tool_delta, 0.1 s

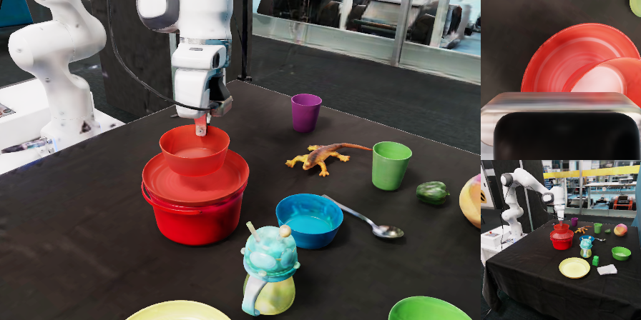R -63 363 734, -4 97 -24, -18 -24 -95, 2. Camera 530, 0 51 86, 100 -1 0

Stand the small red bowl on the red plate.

R499498505500500500498
